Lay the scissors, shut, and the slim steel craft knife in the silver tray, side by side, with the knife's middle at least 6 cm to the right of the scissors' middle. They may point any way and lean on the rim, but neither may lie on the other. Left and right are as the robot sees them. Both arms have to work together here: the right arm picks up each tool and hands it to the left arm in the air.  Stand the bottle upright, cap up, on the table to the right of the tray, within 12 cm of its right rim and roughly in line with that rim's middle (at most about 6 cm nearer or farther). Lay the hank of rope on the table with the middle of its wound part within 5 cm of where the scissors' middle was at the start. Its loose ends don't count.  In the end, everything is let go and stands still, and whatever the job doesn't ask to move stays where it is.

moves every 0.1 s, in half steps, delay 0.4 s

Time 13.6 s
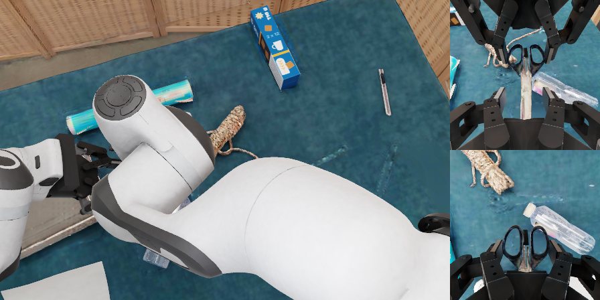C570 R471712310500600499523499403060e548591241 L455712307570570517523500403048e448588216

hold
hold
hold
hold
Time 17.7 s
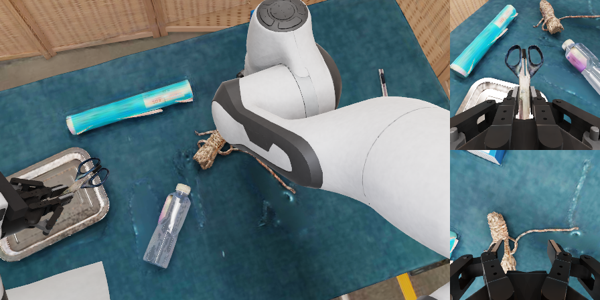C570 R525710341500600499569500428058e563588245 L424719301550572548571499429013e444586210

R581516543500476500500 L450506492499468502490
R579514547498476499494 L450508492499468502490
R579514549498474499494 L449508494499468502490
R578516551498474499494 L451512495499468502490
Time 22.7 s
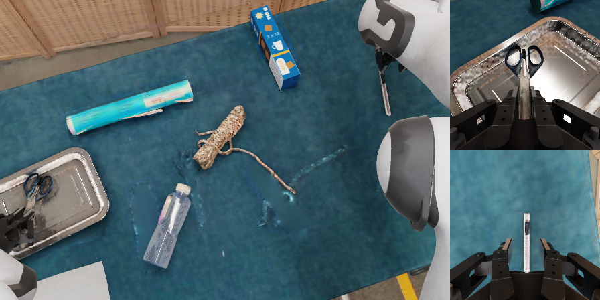C570 R602732381500600500600500504037e573611282 L394744296513574566598500480013e438597233

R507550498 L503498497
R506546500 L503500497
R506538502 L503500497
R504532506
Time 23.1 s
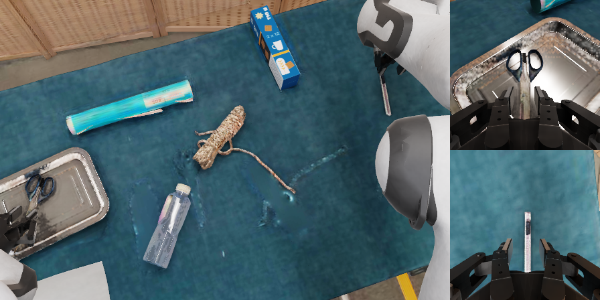C570 R602735381500600499600500504037e573612283 L394743296513574566598501480028e438597233

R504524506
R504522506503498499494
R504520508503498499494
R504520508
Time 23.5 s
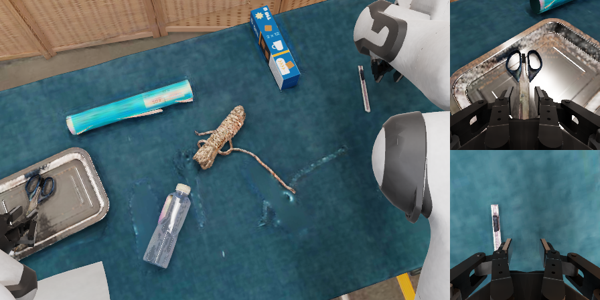C570 R602741380500600498600500505037e573615285 L395743296513574566598500480028e438596232

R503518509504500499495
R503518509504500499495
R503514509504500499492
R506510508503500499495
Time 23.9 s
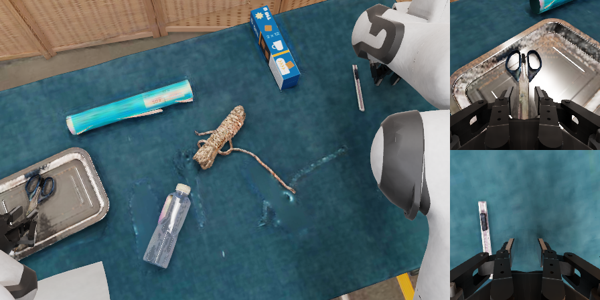C570 R602744379500600498600500505031e574616286 L395743296513574566598500480028e438596232

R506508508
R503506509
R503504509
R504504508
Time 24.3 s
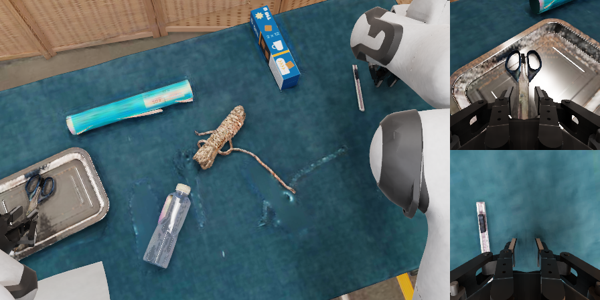C570 R602746379499600498600501505023e574617287 L395743296513574566598500480028e438596232

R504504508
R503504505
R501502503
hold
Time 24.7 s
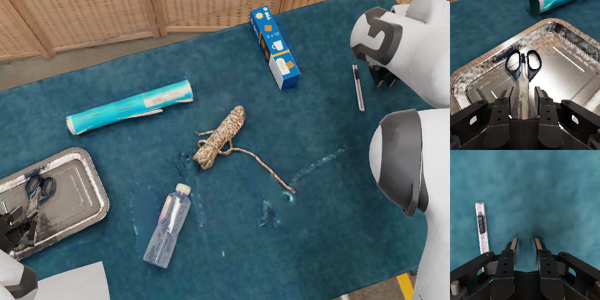C570 R602746380500600499600500505021e574618287 L395743296513574566598500480028e438596232

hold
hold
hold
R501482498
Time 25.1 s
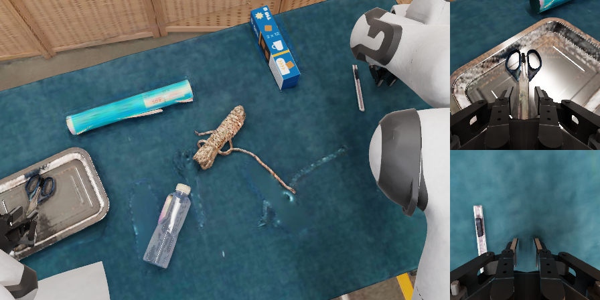C570 R603747381500600499600500505021e574618288 L395743296513574566598500480028e438596232

R501464498
R492438499
R484414497
R460420493498500499507
R440436491494500498507
R424462488493500496511
R418484486491500495506
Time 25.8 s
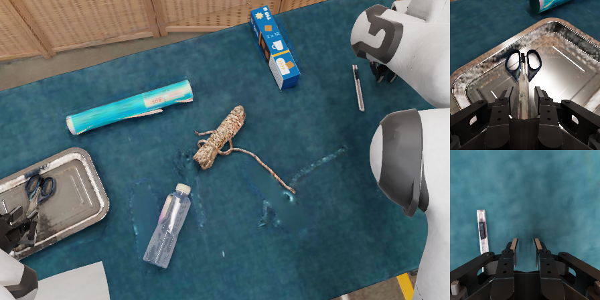C570 R602744383500600501600500505021e574617287 L395743296513574566598501480028e438596232

R442494483491500495500
R464514480491502495500
R485528480493502496500
R498530480494504494500
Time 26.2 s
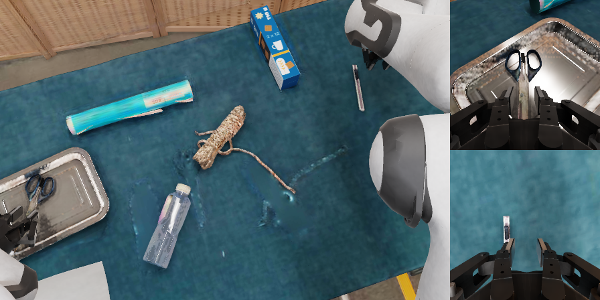C570 R592736386498600503600502507035e571613284 L395743296513574566598501480028e438596232

R501534484494504494500
R502534488496504494500
R501530492497502495500
R502526494
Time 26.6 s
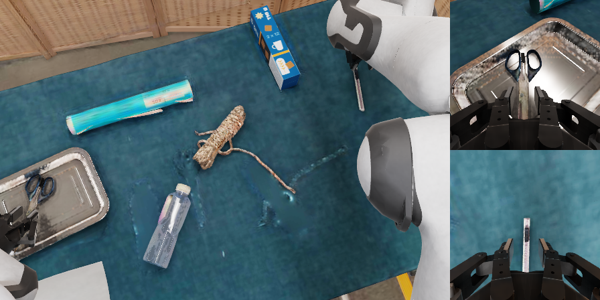C570 R586737385498600502600502508035e569614284 L395743296513574566598501480028e438596232

R501518496
R503516497
R503516499
R503516499
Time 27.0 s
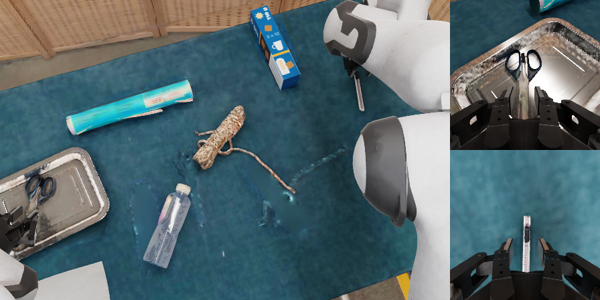C570 R586742384499600500600501507035e568616286 L395743296513574566598501480028e438596232

R503514499499504497492
R503512499499504497492
R502508501501504498490
R502506501501504498495
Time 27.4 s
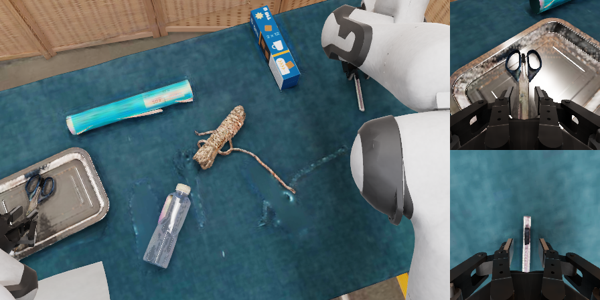C570 R586745384499600500600501508035e568617287 L395743296513574566598501480028e438596232

R500504500
hold
hold
hold
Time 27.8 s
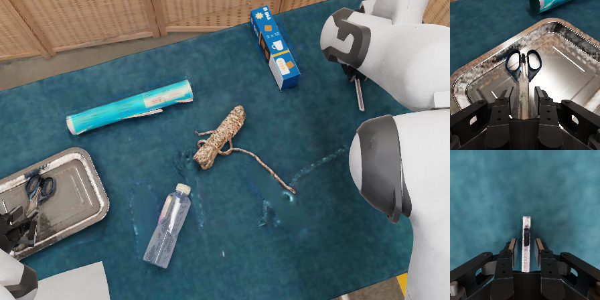C570 R586747383500600500600500508023e568618287 L395743296513574566598501480028e438596232

R500502500 L500492500
R503502499 L500482500
R503504499 L500462500
R503504499 L500444500
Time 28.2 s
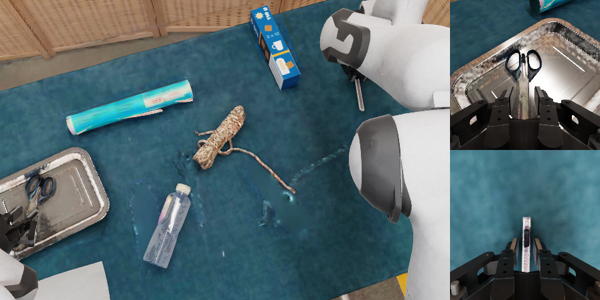C570 R586747384500600500600500507021e568618288 L395743296513574566598501480028e438596232

R503504499 L508424501
L518412497
R502502501 L531416495
R502502501 L542424493504502495500
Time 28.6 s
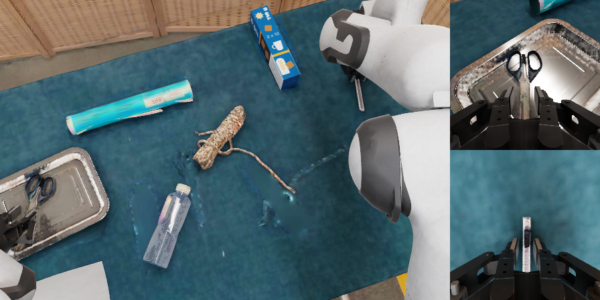C570 R586747384500600500600500506021e568618288 L394740296513575565598501479028e439594229

R502504501498498499479 L553438492504510495500
R502504501498498499479 L558450492502516494500
R500504500500500500482 L561462493502520494500
R496504499500500500490 L564470496501522496500
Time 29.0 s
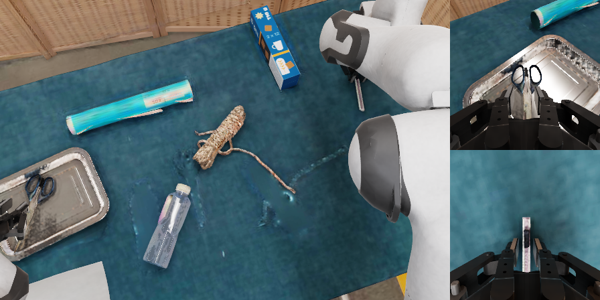C570 R586748384500600500600500506021e568619288 L395730298513575565598502479028e441590221

R496504499498500499490 L568476497501522496500
R496506499498500499490 L574482499502524494500
R498484499 L576484500502524494500
R499462497498502499490 L578486500502524492500
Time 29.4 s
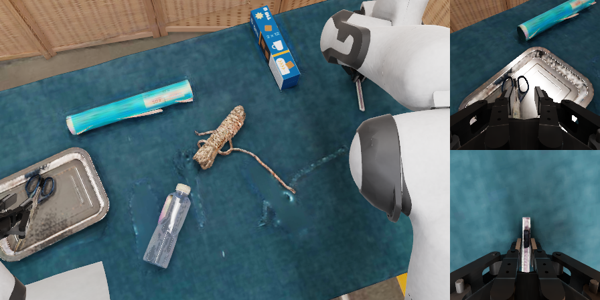C570 R587748384500600500600500506010e568619288 L401723298519574564596501471028e443587212

R497434497498504499490 L573486501502522492505
R496406492 L570486500502520492505
R496390488497506501490 L561488499502516492500
R484386472497512501490 L566486498503518490500
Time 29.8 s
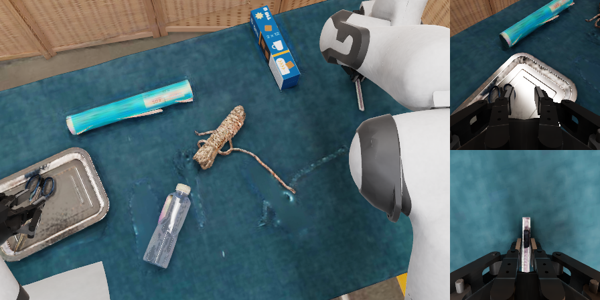C570 R586748384500600500600500506010e568618288 L409720299525575561592502460028e444586208

R473390455496518501490 L570486498503520490500
R454414434496524501490 L576486500503522490500
R439436417496530501490 L578484500503524490500
R433456404496532501490 L578484500501524490500
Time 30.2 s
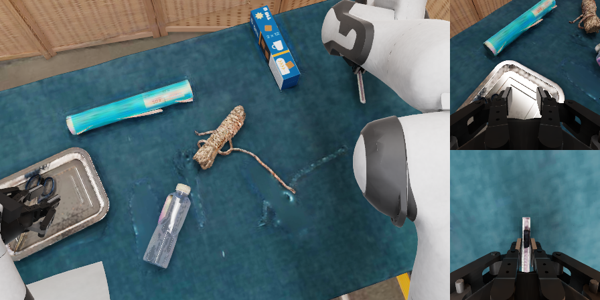C570 R586739386500600501600499503010e568615285 L416719300531575559587502451033e445585206

R430466399496534501490 L578484498501524492500
R434470400496534501490 L577484498501524492500
R436468405500536500490 L577484498501524492500
R438468408500536500490 L577484496501524490505
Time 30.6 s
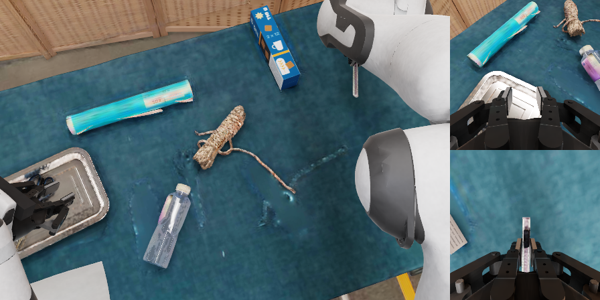C570 R579728383500600501600500491010e566608279 L424717302538574556582502442033e446585205

R438468408502536501490 L577486496501524490505
R438468408502534501490 L575486497501524492500
R438468408502534501490 L575486497501524492500
R438470408501534503490 L574484499501522492500
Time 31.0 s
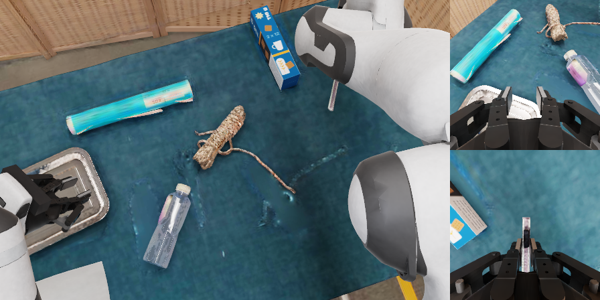C570 R567727372501600499597499474010e562603272 L433715303544574551574501433034e447585203

R439470409501536503490 L573482501501522492500
R439472409501536503490 L573482501501524492500
R441472409501536503490 L571482502501524492500
R439472410501534503490 L570482504499524491500
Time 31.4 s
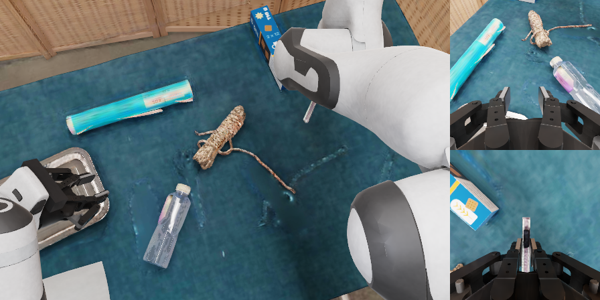C570 R556724363502600499591498458010e560598264 L442714304550573546566501425038e448585203

R439472410501534503490 L570484504499524491500
R441474411501534503490 L570484504499524491505
R441474411501536503490 L570486504498524493505
R441476411501536504490 L568488503498524493500
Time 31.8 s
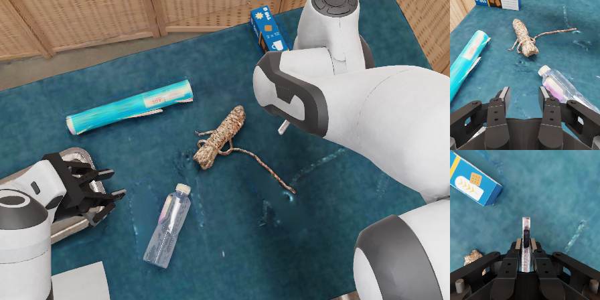C570 R545722353502600499581498442010e559594257 L451712305556573540557502418038e449584202

R440476413501534504490 L568488503498524493500
R438476412501534504490 L568490503496524492500
R438478414501534504490 L568492503496524492500
R438478414501534504490 L568496503496526492500
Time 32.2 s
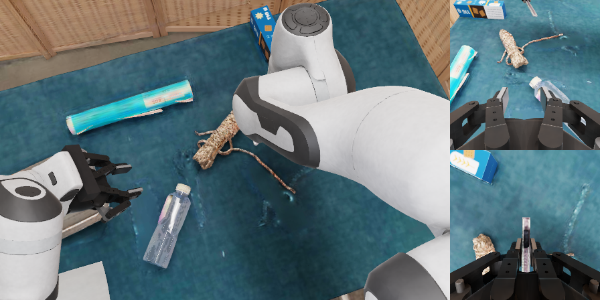C570 R534720344502600499570498429010e560591251 L460709306561572534547502412043e450584203

R438478414501534504490 L566500505496526492500
R440478413501534503490 L563508506496524494500
R440478415501534503490 L563516508496522494500
R463482433501524504490 L547518505496518494500
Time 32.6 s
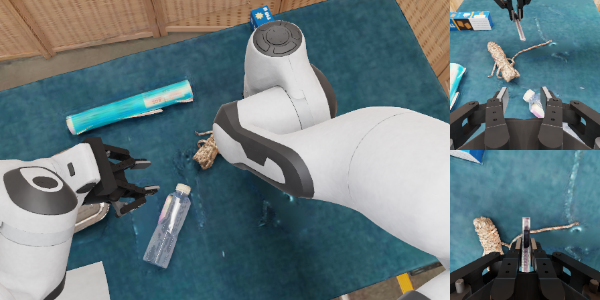C570 R523718335502600499556498417010e561589246 L469706307564571528537503407043e451584203

R468484437499522504490 L543524504496512494500
R476486444499522504490 L537526504496508494500
R476486444499522502490 L537526504496506494500
R485488451499516502490 L530522506498504493500
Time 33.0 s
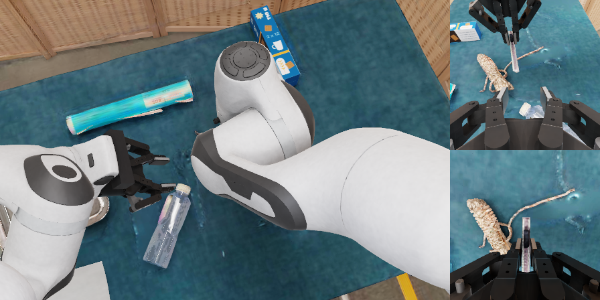C570 R511716325502600500542499409010e562588242 L478705308567571521528503404043e452585205

R488488454499512502490 L531524508498502493500
R493488458497510501490 L529526509498502493500
R494488460497510501490 L529528509500502494500
R496488461497510501490 L526528511
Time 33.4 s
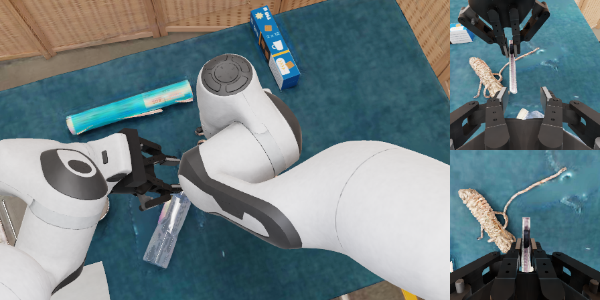C570 R505715320501600500532500405010e562587240 L482708308568572518524501403043e453585209

R498488461497508501490 L524526510
R505490466497506501490 L522526511
R510490470 L522526511
R515490473 L522526511
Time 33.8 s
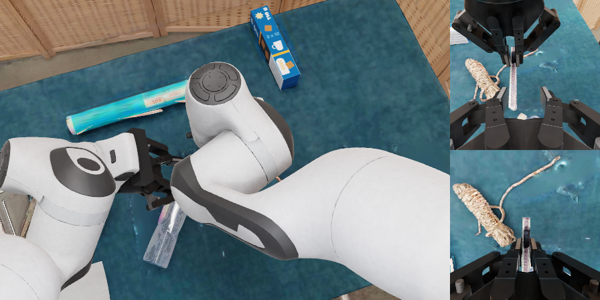C570 R501714317501600501526500403010e562587239 L485710308569571516523500403043e454586211

R514490475 L518524510
R514490475 L514520509
R514492477 L510516508
R512492483 L508514507
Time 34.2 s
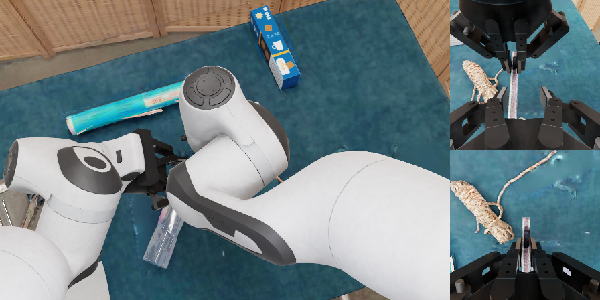C570 R500714316501600501524500403010e562587238 L487711309569571516523500403043e455586213

R509496490 L508514507
R505498497 L506512506
L503510505
R499502504 L501506504
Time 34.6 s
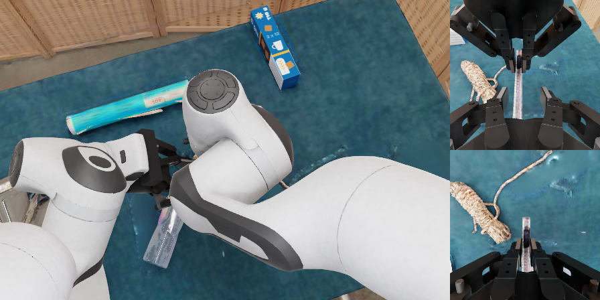C570 R501713313500600500523500403010e563586237 L488712309569570516523500403043e455587214

R499504504
R497502503
R496502505 L498496499
R498502506 L499496497
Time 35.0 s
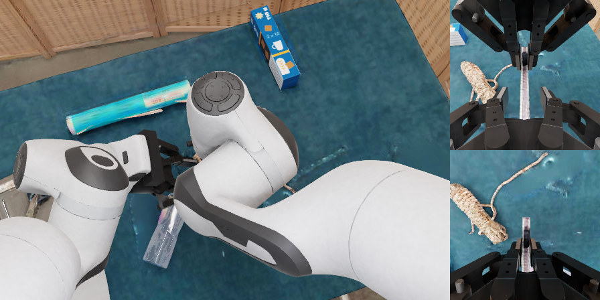C570 R502713312500600500523500403010e565586236 L489714310570570516523500403043e456587216

R498502506 L499496497
R498502506 L499496497
R498502506 L499496497
R498502506 L499496497
R498502506 L499496496
R499502504 L501496496
L501496496
L501496496
L499496496
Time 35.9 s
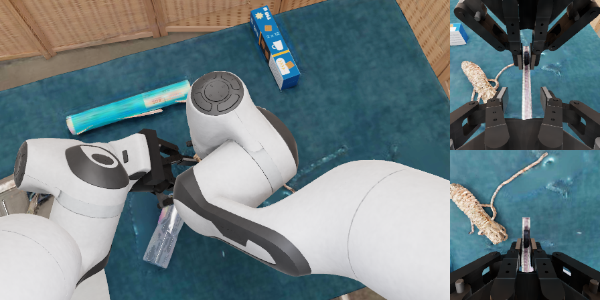C570 R502713312500600500523499403010e565586236 L489714310570570517523500403043e456588217

L499496496
L499498497
hold
L499502496498500499489
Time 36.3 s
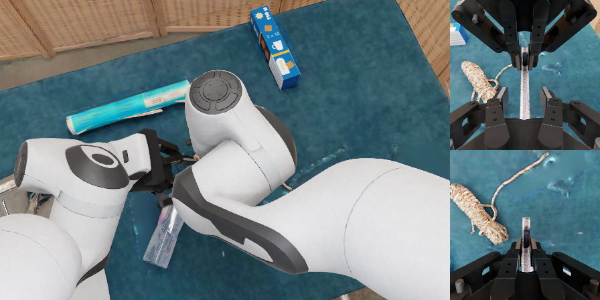C570 R502713313501600500523499403010e564586236 L489714310570570517523500403043e456588217

L501502496498500499489
L501500498498500499485
L501500498500500500493
L500498500500500500495
